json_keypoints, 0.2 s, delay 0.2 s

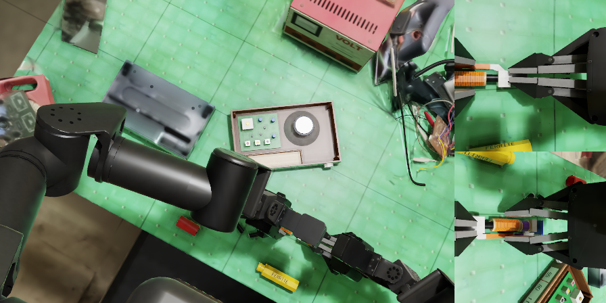R 272 -136 31, 0 71 -70, 100 0 0, 5. L 269 -61 32, 0 -42 -91, -100 0 0, 27. Camera 202 35 1059, 14 8 -99, 48 -88 0
{"right": {"points": [271.9, -221.5, 115.7, 259.7, -136.2, 31.2, 284.7, -136.3, 31.2]}, "left": {"points": [269.1, -11.0, 140.7, 245.6, -61.6, 31.9, 293.0, -61.4, 31.9]}}

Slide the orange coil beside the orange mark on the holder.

{"right": {"points": [271.5, -221.3, 115.7, 262.0, -136.1, 31.2, 282.0, -136.2, 31.2]}, "left": {"points": [267.8, -13.4, 132.7, 257.4, -64.6, 24.2, 277.4, -64.6, 24.1]}}
